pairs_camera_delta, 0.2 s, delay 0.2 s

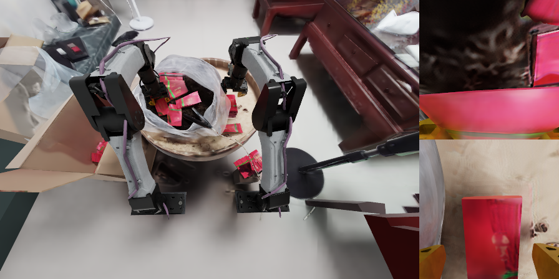R 114 -232 629, -6 29 95, 100 -2 7, 69. L -247 -191 610, -3 39 92, 94 -29 15, 51. Camera 990, 1 -41 -91

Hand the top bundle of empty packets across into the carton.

R: position x=+2 y=+12 z=+26 rotation rx=-2.0 ry=+2.9 rz=-0.9 grip=-1 | L: position x=+0 y=+0 z=+0 rotation rx=+0.3 ry=+0.0 rz=+0.0 grip=-5
